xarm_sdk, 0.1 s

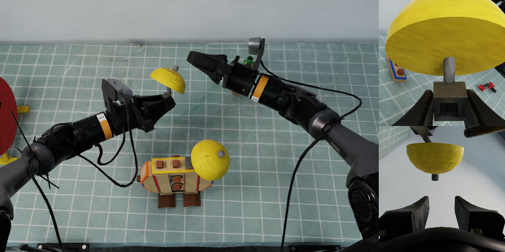R 392 -13 282, 43 90 4, -43 17 88, 36. L 329 53 214, 48 -86 -17, -67 -49 56, 22. Camera -7 -3 852, 40 0 -92, 1 -100 0
right.set_servo_cartesian([392.2, -13.4, 282.3, 87.6, 27.7, 153.1])
right.set_gripper_position(310)
left.set_servo_cartesian([328.9, 52.9, 214.5, 107.1, -53.9, 15.4])
left.set_gripper_position(190)

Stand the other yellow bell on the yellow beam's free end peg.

right.set_gripper_position(311)
left.set_servo_cartesian([328.7, 51.1, 223.3, 104.0, -55.0, 17.9])
left.set_gripper_position(4)
